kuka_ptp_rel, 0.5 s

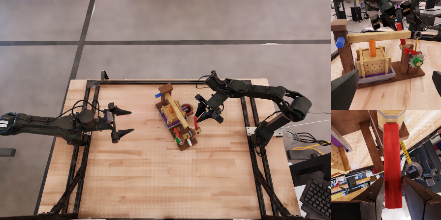R joints -38 88 50 -30 -59 138, 70 -135 160, -55 69 -47, -83 -43 34, 18. L joints 4 36 12 10 -9 -2, 43 177 200, 21 -95 -22, -98 -21 -1, 78. Camera -298 5 1043, 43 1 -90, 1 -100 -1

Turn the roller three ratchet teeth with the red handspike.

R: PTP_REL {A1 14.53, A2 -22.19, A3 -12.81, A4 9.53, A5 24.43, A6 0.20}
R: GRIP(15.2)
L: GRIP(78.9)
